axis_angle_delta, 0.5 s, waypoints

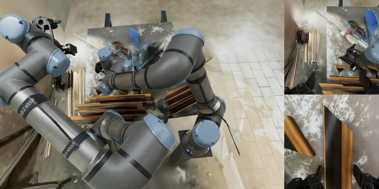R 450 174 13, 0 0 -100, 83 -56 0, 65. L 371 334 420, 47 -2 -88, 2 -100 3, 87. Camera -186 19 1003, 47 -3 -88, -9 -100 -2

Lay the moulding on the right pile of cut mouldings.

right position: -0.1 -0.2 0.6; rotation: 0.95 -0.32 0.06 0.1; gripper: 3.0
